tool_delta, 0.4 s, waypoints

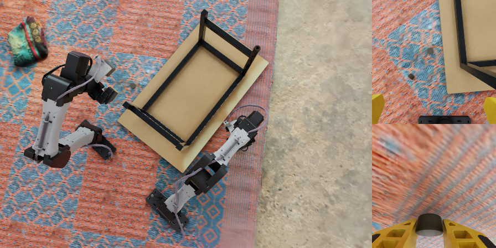R 240 1346 144, 11 97 -19, 90 -1 44, 23. L -294 1069 344, 33 89 32, 72 -2 -70, 94. Camera 1366, 0 98 18, 100 0 0

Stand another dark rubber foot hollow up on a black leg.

R489499491503565497488 L500500500500500500500
